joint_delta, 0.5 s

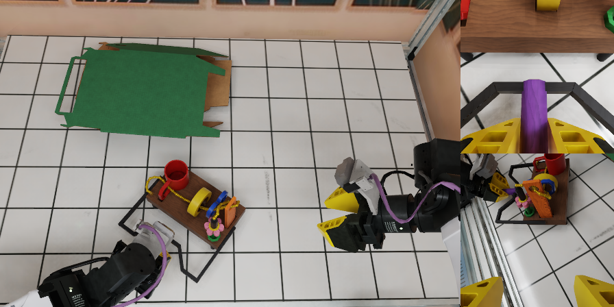R joints -7 65 61 -80 -51 -62, 193 -205 227, 18 76 -63, 86 -43 -29, 50. L joints -58 63 18 -5 -15 -17, 176 99 50, 54 -40 -74, -59 -81 0, 18. Camera 1 -4 859, 44 -5 -90, -3 -100 5

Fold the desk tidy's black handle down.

L494406531474463525498
